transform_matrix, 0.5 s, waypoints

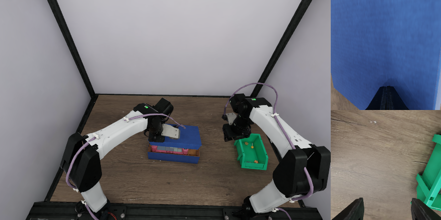R 295 -263 155, 7 1 -100, 20 -98 0, 42. L 305 69 153, 28 -16 -95, -95 8 -30, 0. Camera -130 48 804, 68 0 -73, 2 -100 1
right matrix: 0.977 0.201 0.073 0.295 0.201 -0.979 0.013 -0.263 0.074 0.003 -0.997 0.155; gripper: 0.042
left matrix: -0.122 -0.952 0.281 0.305 -0.984 0.079 -0.158 0.069 0.128 -0.296 -0.947 0.153; gripper: 0.000

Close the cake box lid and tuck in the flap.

right matrix: 0.977 0.203 0.072 0.295 0.202 -0.979 0.012 -0.263 0.073 0.003 -0.997 0.155
left matrix: -0.098 -0.978 0.183 0.284 -0.992 0.081 -0.097 0.074 0.080 -0.191 -0.978 0.111
